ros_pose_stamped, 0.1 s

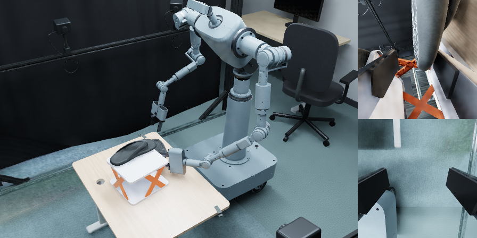R 402 -395 -62, 27 2 -96, 3 -100 -1, 88. L 643 69 81, 58 -80 -16, 5 23 -97, 52. Base. Head 0 70. Camera 1346 1432 1411, -44 -70 -56, -85 53 0
right_pose: {position: {x: 0.4016, y: -0.3947, z: -0.0620}, orientation: {x: -0.990, y: -0.013, z: -0.138, w: 0.007}}
right_gripper: {position: 0.0880}
left_pose: {position: {x: 0.6429, y: 0.0693, z: 0.0811}, orientation: {x: -0.172, y: 0.743, z: -0.594, w: 0.255}}
left_gripper: {position: 0.0520}
base: {forward: 0.0000, left: 0.0000, turn_left: 0.000}
head: {pan: 0.001, tilt: 1.218}

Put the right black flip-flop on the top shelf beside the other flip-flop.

right_pose: {position: {x: 0.4018, y: -0.3947, z: -0.0618}, orientation: {x: -0.990, y: -0.013, z: -0.138, w: 0.006}}
right_gripper: {position: 0.0868}
left_pose: {position: {x: 0.6429, y: 0.0693, z: 0.0811}, orientation: {x: -0.172, y: 0.742, z: -0.595, w: 0.256}}
left_gripper: {position: 0.0458}
head: {pan: 0.000, tilt: 1.216}
